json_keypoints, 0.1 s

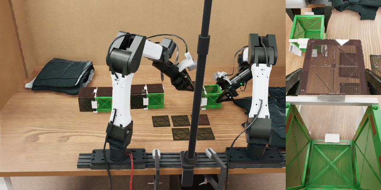R 380 -186 45, -5 74 -67, 100 7 1, 78. L 304 -45 157, 5 -76 -64, -100 -7 0, 74. Camera -862 171 862, 84 -1 -54, -1 -100 0
{"right": {"points": [386.0, -275.8, 124.7, 331.6, -190.0, 44.3, 428.8, -182.8, 45.3]}, "left": {"points": [297.3, 46.2, 234.6, 256.9, -48.5, 157.1, 350.7, -42.1, 157.4]}}

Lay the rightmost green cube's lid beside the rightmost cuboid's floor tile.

{"right": {"points": [393.6, -282.2, 135.7, 348.3, -194.1, 55.4, 434.6, -190.1, 57.6]}, "left": {"points": [269.0, 82.1, 218.6, 229.6, -11.4, 140.8, 317.5, -5.9, 139.6]}}
